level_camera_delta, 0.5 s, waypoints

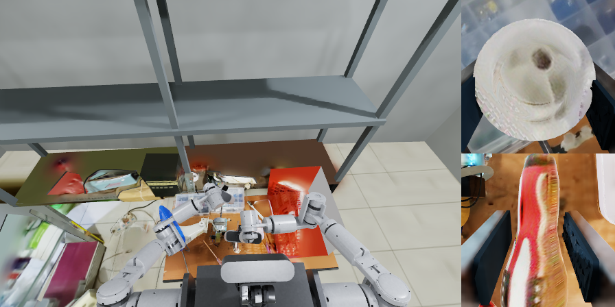R 30 1131 383, -13 94 30, 99 14 -3, 33. L -37 1123 615, 21 91 35, 86 0 -52, 47. Camera 1224, -1 76 65, 100 1 0

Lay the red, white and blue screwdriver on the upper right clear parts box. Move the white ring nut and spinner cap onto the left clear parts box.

R512486616504454502493 L391508500499491501493
